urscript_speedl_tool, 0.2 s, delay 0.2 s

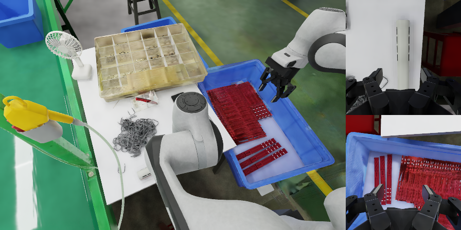R 405 612 454, -18 96 -23, -40 14 91, 66. L 42 662 230, 0 100 1, 42 1 -91, 68. Camera 774, 0 87 50, 100 0 0

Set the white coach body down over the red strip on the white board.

speedl(in_tool([0.000, 0.000, 0.000, 0.00, 0.00, 0.00]), a=5) # right
rq_move(57) # right
speedl(in_tool([0.001, -0.002, -0.002, 0.00, 0.00, 0.00]), a=5) # left
rq_move(51) # left
